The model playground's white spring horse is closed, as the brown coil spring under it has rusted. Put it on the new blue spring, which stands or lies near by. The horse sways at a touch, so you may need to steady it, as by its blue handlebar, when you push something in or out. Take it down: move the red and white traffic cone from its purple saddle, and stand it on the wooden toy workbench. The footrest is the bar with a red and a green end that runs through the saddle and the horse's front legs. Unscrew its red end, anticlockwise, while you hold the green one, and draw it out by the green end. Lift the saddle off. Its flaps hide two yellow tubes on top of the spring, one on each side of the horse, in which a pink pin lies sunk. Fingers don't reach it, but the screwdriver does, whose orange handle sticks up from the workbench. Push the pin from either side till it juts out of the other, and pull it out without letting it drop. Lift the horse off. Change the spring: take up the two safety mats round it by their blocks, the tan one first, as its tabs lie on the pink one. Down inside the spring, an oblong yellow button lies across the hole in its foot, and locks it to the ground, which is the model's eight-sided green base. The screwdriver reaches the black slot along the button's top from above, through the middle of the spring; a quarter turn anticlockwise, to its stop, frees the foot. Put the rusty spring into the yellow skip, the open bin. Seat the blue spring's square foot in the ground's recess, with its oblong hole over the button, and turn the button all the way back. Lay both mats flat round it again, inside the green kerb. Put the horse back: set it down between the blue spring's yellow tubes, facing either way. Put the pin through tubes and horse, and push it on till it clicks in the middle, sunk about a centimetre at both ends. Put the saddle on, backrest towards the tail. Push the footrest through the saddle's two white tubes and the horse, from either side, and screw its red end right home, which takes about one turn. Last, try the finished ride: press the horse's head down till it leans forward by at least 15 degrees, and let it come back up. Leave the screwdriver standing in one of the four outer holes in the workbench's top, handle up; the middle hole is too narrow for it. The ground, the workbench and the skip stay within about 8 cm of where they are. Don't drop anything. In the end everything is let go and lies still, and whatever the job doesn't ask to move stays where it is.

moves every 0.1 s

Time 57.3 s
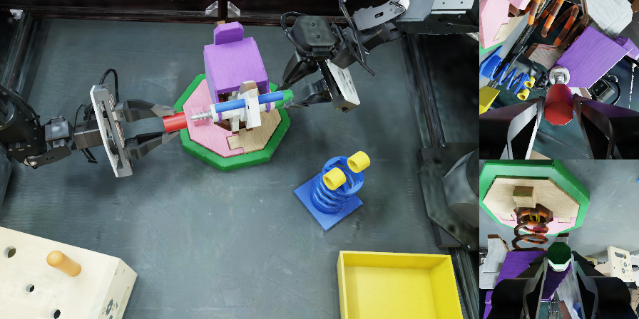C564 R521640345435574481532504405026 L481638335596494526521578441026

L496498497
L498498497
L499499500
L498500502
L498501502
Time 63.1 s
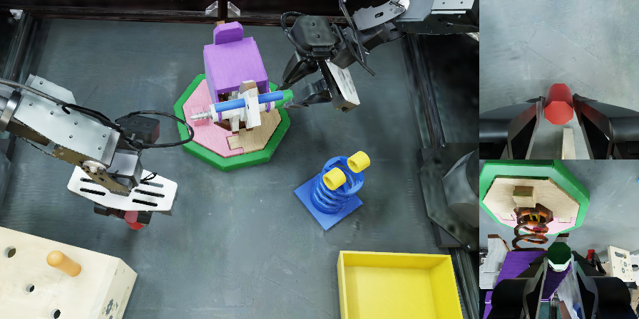C564 R521640345435574481531503405026 L465662299504600498402504517026

L493506501
L493508501
L494510500
L494509500
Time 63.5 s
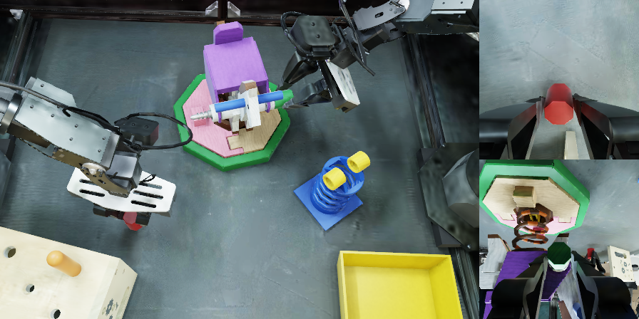C564 R521640345435574481531503405026 L464664299503600498402504517026

L494509500501500502490
L494511501
L494510501
L495509500
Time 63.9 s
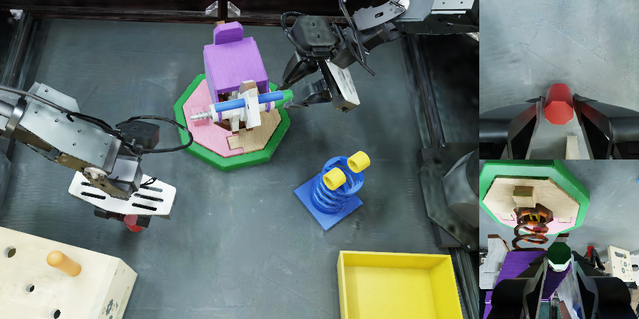C564 R521640345435574481531503405026 L464666299503600498402503518026

L494510500
L494509500
L494510500
L494511500
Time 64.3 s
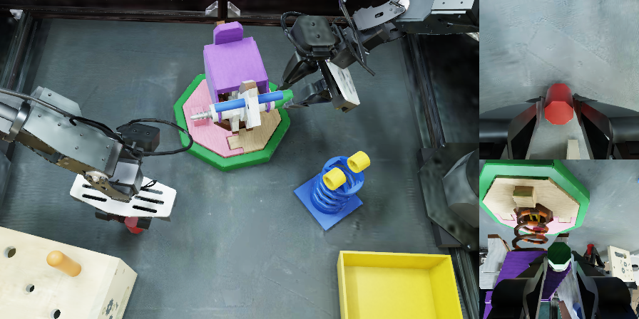C564 R521640345435574481531503405026 L464668299503600498402503518026

L494510500
L494510500501500502490
L494510500
L494509500
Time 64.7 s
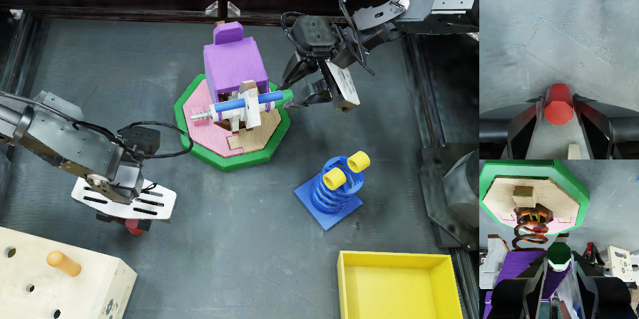C564 R521640345435574481531503405026 L463670299503600499402503518026

L500500500500500500490
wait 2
L500499500
hold
L500499500500500500525
L500499500500500500525
L500499500500500500521
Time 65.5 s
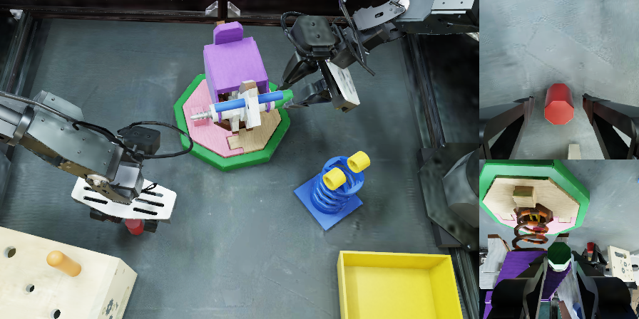C564 R521640345435574481531503405026 L463670299503600499402503518047

hold
hold
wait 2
L502483500
L506467499500500498500
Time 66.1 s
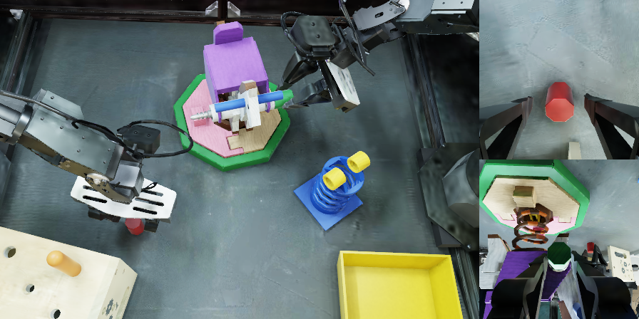C564 R521640345435574481531503405026 L464667299502600499402503518049

L508457502502502496500
L507457506504505495500
L508463510507510494500
L511468514510513492500
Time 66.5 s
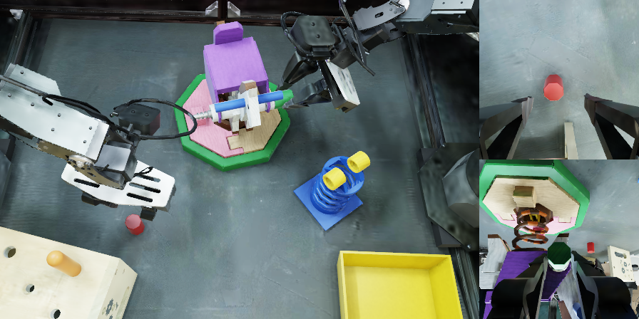C564 R521640345435574481531503405026 L465655300507600502403506524049

L514473516511515491496
L515476517512516490500
L516477517512516489495
L517477517512515489500
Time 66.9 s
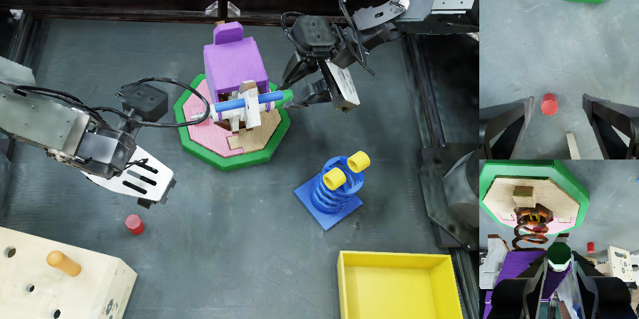C564 R521640345435574481531503405026 L471646306521597515411512545044

L517477517512516489500
L517477517513516489500
L516478517513516490495
L515479517513516490495
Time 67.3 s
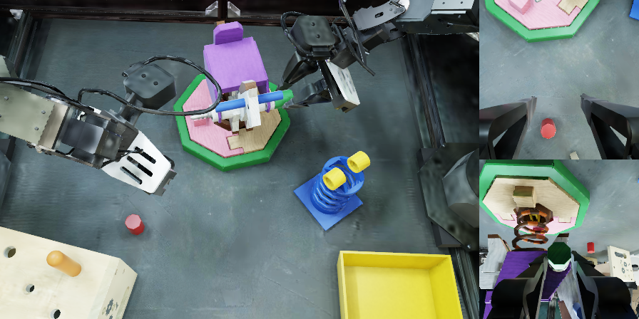C564 R521640345435574481531503405026 L477637312537590523423515562041

L514480518512516490495
L515480518512516490500
L514480519512515490500
L514480521513514490500
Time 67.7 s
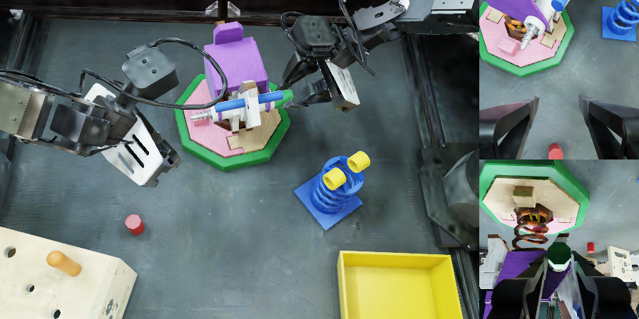C564 R521640345435574481531503405026 L482630315553581526439514578037

L514479521513515490500
L515480520513515490500
L514480521512515490500
L514481521512515490500
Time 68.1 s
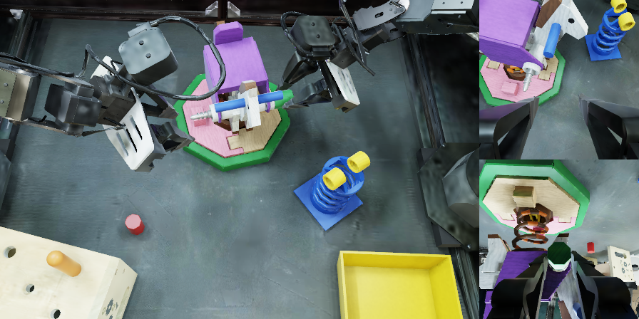C564 R521640345435574481531503405026 L487623320565571526455509589037

L514480520512514491500
L513482519511513491500
L511485516509511493500
L509487514508509493500
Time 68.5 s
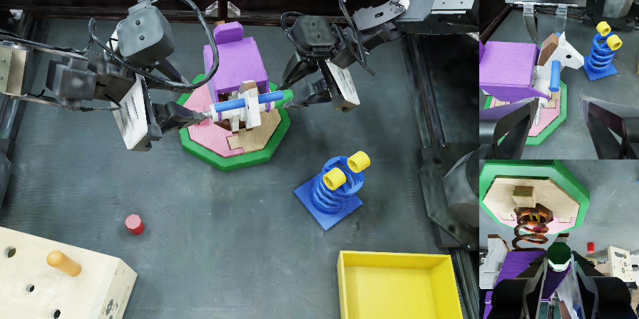C564 R521640345435574481531503405026 L492616326578559522472500596037

L505494509505505496500
L501498506502502498500
L499501504
L499501503
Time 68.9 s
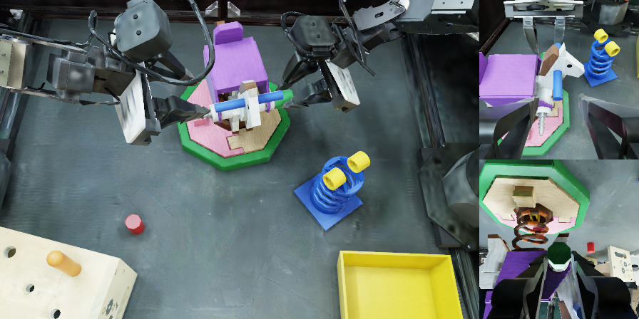C564 R521640345435574481531503405026 L493614326580556521476498597037

L499502503
L499503504
L499503504
L499503504
L498503504
L498503504
L499502503
L500501502
L500501502
L499501502
L499501502
hold
L499501502
L500501502
L500500502
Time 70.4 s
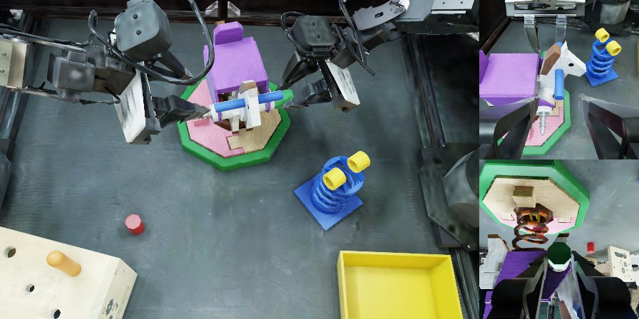C564 R521640345435574481531503405026 L493614327580556522475498597037

hold
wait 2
L504510499501501501500
L509519497502502502500
L516519500502501501500
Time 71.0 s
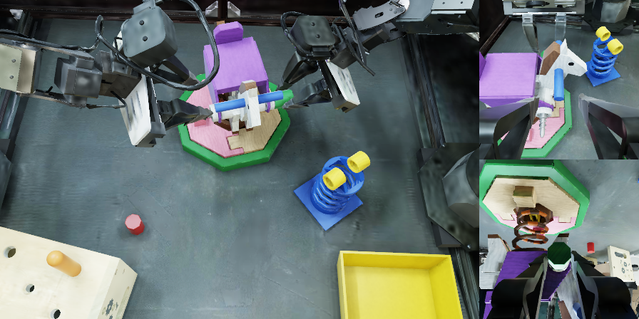C564 R521640345435574481531503405026 L494617327580556522476497597037

L520512503
L518504505502500499500
L516501505
L514502505
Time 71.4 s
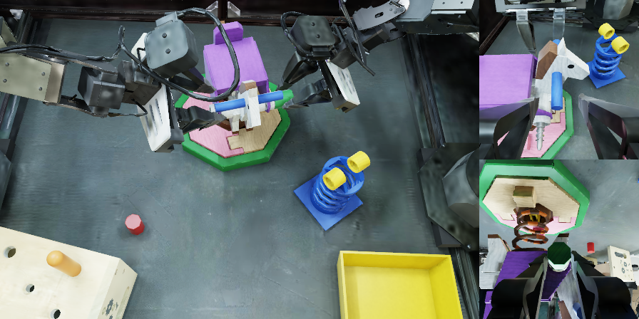C564 R521640345435574481531503405026 L499621328580556523476495597037

L513503504
L512502504
L510500502
L507497501
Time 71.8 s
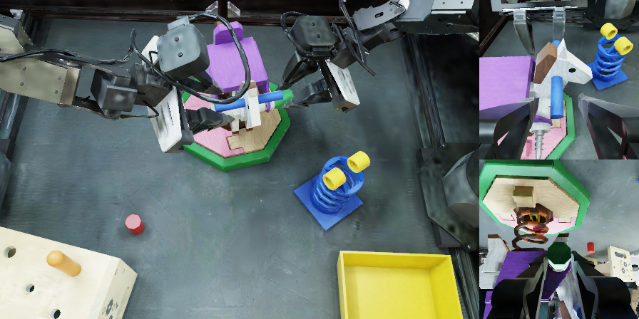C564 R521640345435574481531503405026 L501623329580556523476494597037

L505496501
L502499501
L500501501499499500500
L497503501
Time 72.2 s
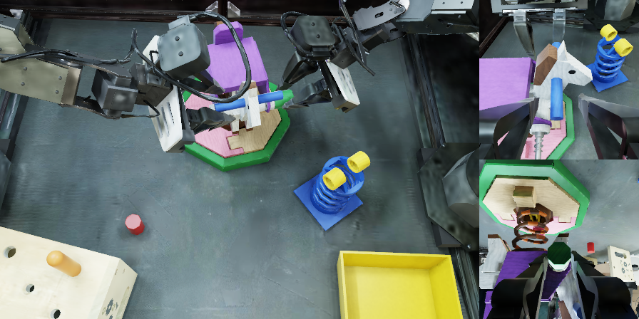C564 R521640345435574481531503405026 L502623329580556523476495597037

L497504500
L498502500
hold
hold
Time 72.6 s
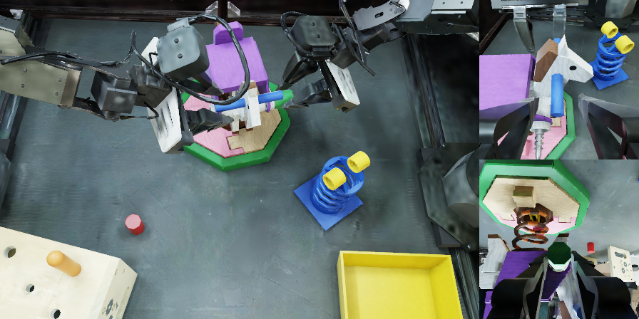C564 R521640345435574481531503405026 L501624329579556523476494597037

hold
hold
hold
hold
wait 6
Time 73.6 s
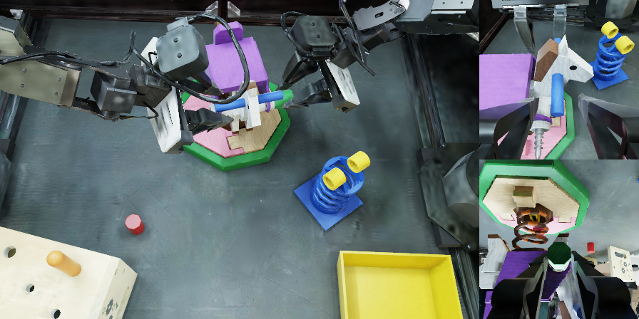C564 R521640345435574481531503405026 L501624329579556523476495597037

L500500500500500501462
L500500499500500501462
L500500499500500500477
L501499499500501500488
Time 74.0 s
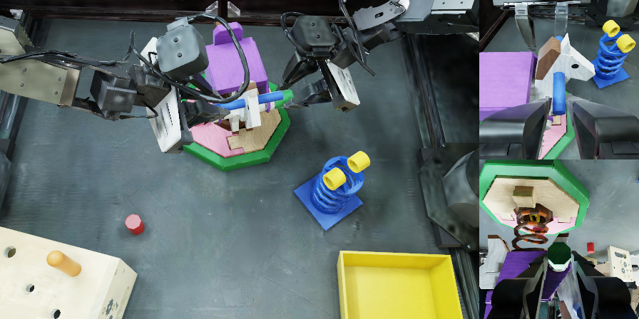C564 R521640345435574481532504405026 L501624330579557523475495597013

L502498499501501500488
L502498499500501499488
L501499499
L502498500
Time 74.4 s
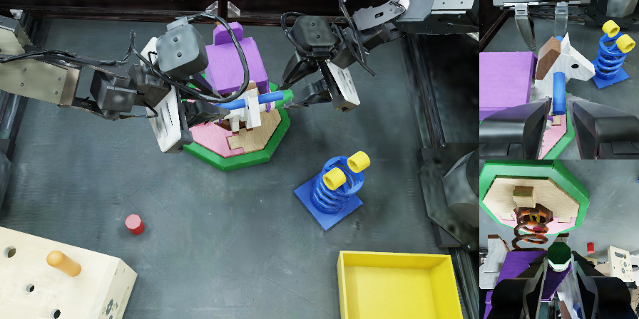C564 R521640345435574481532503405026 L501624330579557523475496597013

L502498499
L501498499
hold
L501498499
L501499499
hold
L501498499
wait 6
L501499499
hold
hold
hold
R511504500499500499490
R521506501498500498490
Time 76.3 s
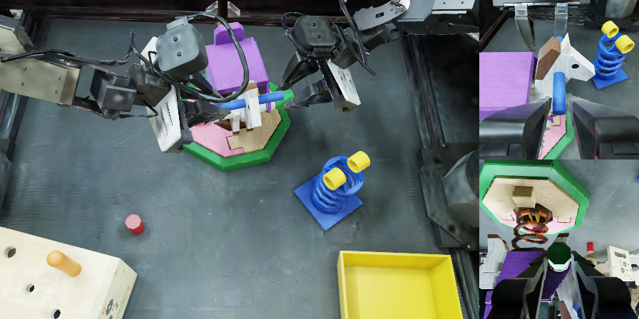C564 R522640345435573481532503405026 L501624330579557522476496597013

R529506503
R531506505
R534504506
R536504506
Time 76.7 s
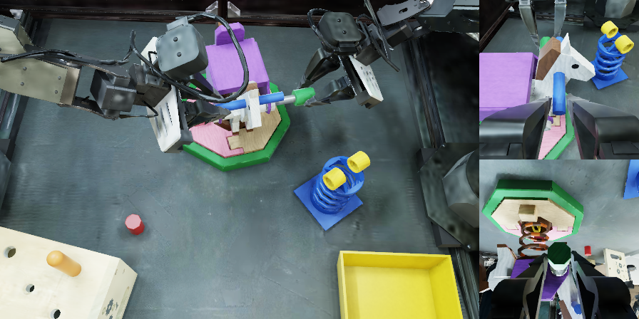C564 R532641347435574480531502405026 L501624329579557522476496597013

R537503506
R537502507
R537501507499500500490
R536501506
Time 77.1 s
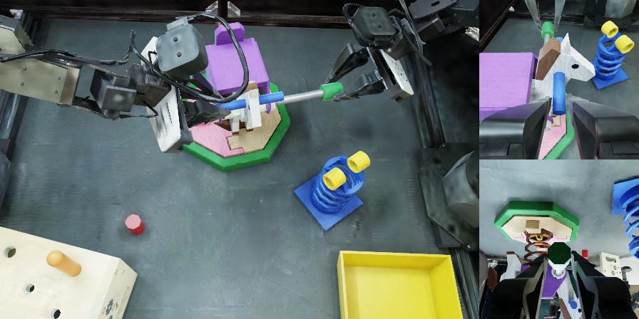C564 R543641350436574480531502405026 L501624329579557522476496597013

R536501506
R535501507
R535498508501501500490
R535496508503501501490
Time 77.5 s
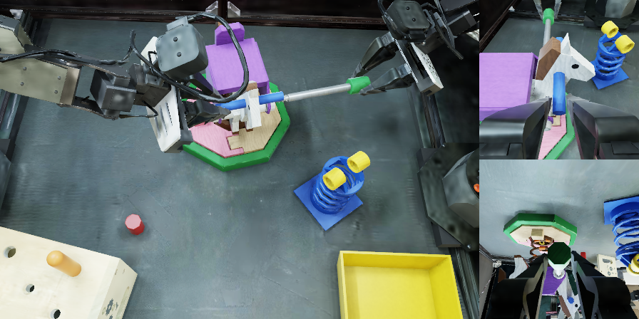C564 R555640353435573481531502405026 L501624330579557522476495597013

R536491507509505501490 L500500500500499500524
R537487505513508500490 L501499499500500500524
R527489502511507500490 L501500499500500500519
R527489502513508499490 L492492495
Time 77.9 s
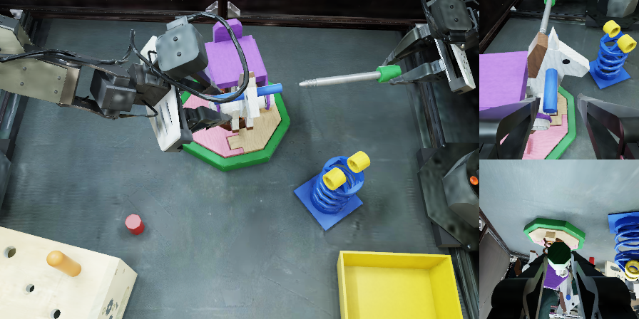C564 R568635357433575498523518404026 L500623330579557523475495597035

R529489501515509498490 L484483491
R533488502518510496490 L475481490498500501500
R534490501518511495490 L468486492497500503500
R530493500516509494490 L462498500495498506500
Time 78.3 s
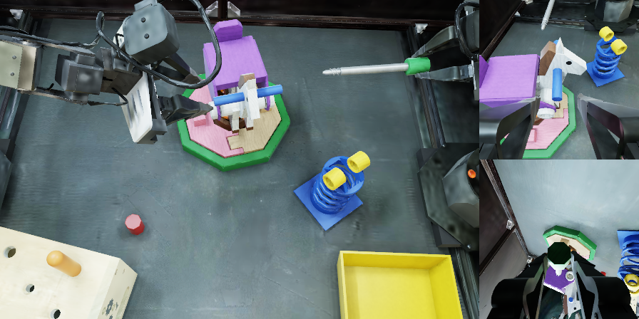C564 R579629357438575523514540409026 L492615328579557523476495597035

R527495499514508493490 L458507505494497508500
R521498499510506494490 L463511507493497508500
R519500498508504493490 L464514511493497508500
R518501498507503492490 L466516512493497508500
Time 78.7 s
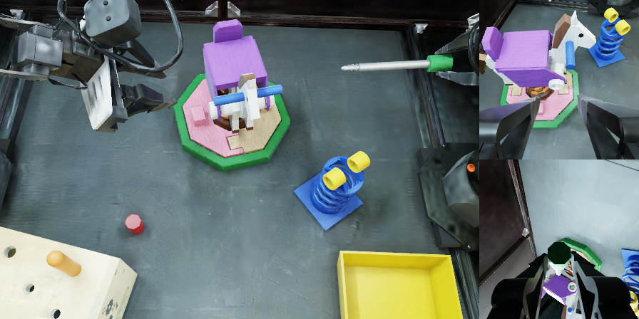C564 R585627357446575538513552415026 L481615330575563521475497597035

R517502497506503492490 L468516512493496508500
R513503497504502494490 L474516509494497507500
R510505497501500494490 L479514506495498506500
R507506497499498495490 L483514505496498505500
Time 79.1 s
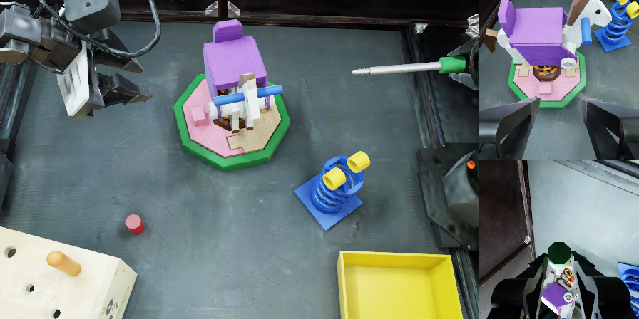C564 R591627356454577545517557420026 L472617334570569519473500596035

R505506497498496495490 L485513505496498505500
R504505497498496496490 L487513504497498505500
R504504498498497497490 L489512503497498504500
R504503499498498498490 L490512503497499504500
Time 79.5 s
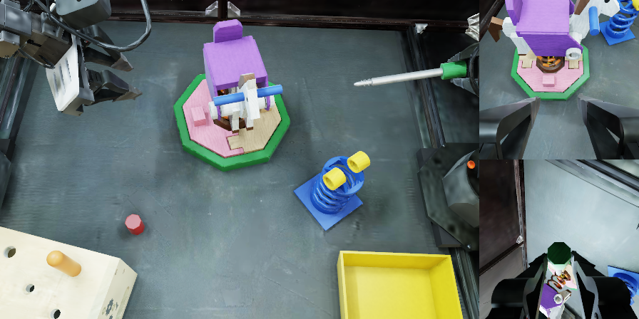C564 R591628355456579542524556421026 L468618335568571519472502596035

R505503499498499498490 L491511503497499504500
R505503500498499497490 L490512504497499504500
R504502500498499498490 L492512502498499503500
R502501501 L495510502498499503500
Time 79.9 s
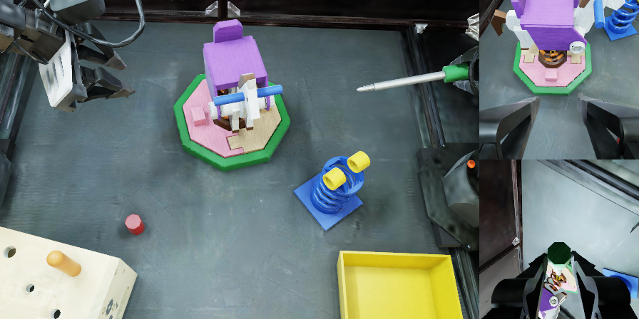C564 R593629354458581541527555421026 L466619336567572518471502596035

L498511501498499503500
R501499502 L498509501
R501499502 L499509501
R501499502 L499509501
R501500502 L500509501
R501500502 L500509501
R501499502 L500508501
R501500502 L500508501
R501499502 L500508501
R501500502 L500509501
R501500502 L500509501
R501500502 L500508501
R501500502 L500509501
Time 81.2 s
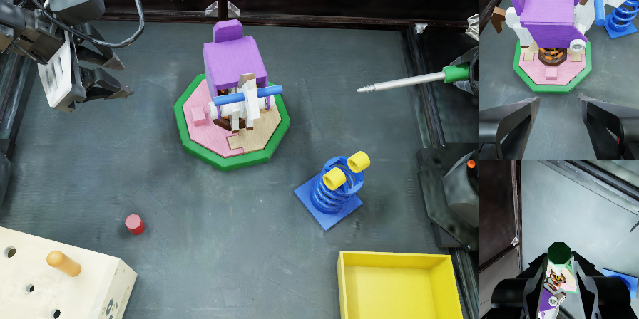C564 R593629354458581541527554421026 L465619336566573518471503596035

R501499502 L500508501
L500508501
L500508501
L500508501
L500508501
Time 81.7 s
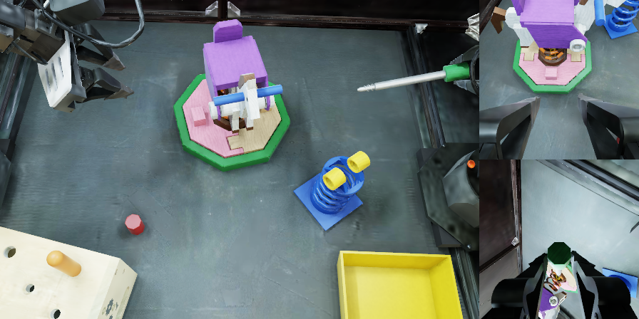C564 R593629354458581540527554420026 L465619336566573518471503596035

L500508501
L500509501
L500507501
L499506501
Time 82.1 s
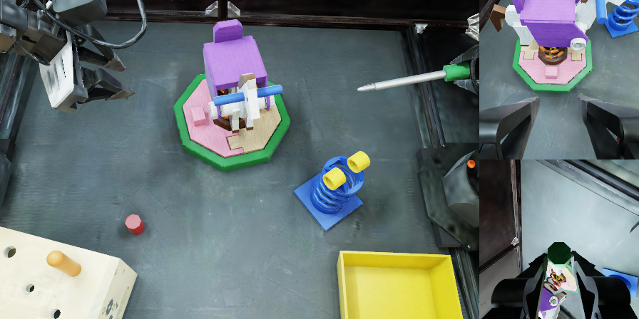C564 R593629354458581540527554420026 L465620337566573518471503596035

L499505500
L499505500
L500505500
L500504500
R501505497496493497490 L490506503498499502500
R501509493493486494490 L481508507497499504500
R499512491491481493490 L483508506497498504500
R498512490490480494490 L491506503498498503500
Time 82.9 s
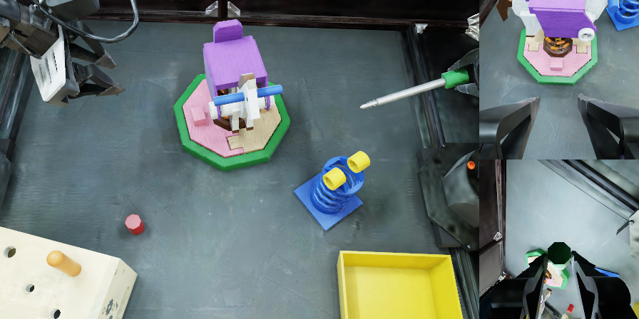C564 R593632352457586527542545421026 L461621339563576517469504595035

R496512490489480495490 L497505498
R495512490488480496490 L499504498
R492511491488479497490 L500503498
R491511492488479498490 L499504498
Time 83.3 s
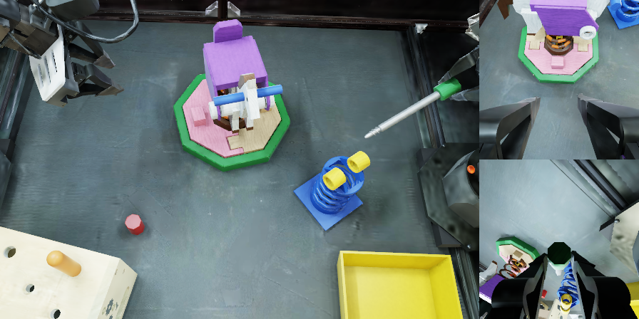C564 R591636349457590503561532428026 L461621339562576518469504595035

R490511492488479498490 L499504498
R490511492488479498490 L500503498
R490511491488479498490 L500504498
R490512491488479498490 L500504498
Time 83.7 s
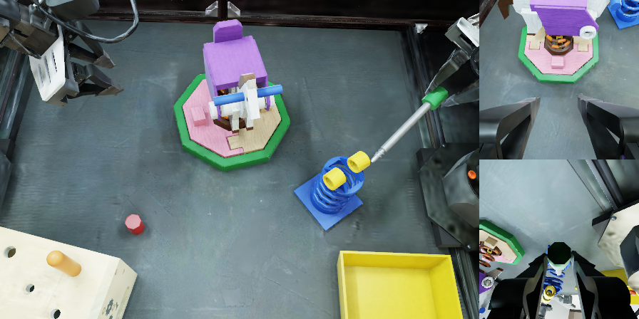C564 R588640347460590482576521438026 L461621339562576518469504595035

R489511492489479498490 L499504498
R488511492490479498490 L500503498
R487511491490479498490 L500503498
R487512491490478497490 L500504498
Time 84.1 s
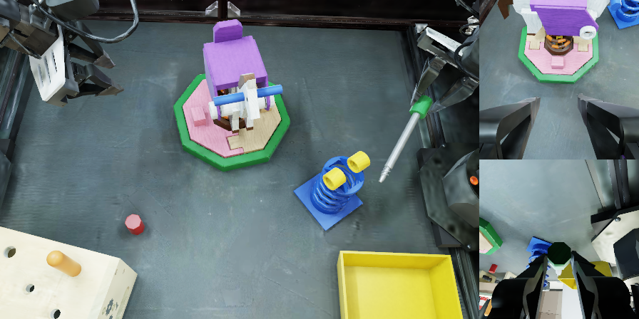C564 R584644344469586460589511455026 L461621339562576518469504595035

R487512491490478497490 L500504498
R486512491491478497490 L500503498
R485512491492477498490 L500504498
R484513491492477498490 L499504498
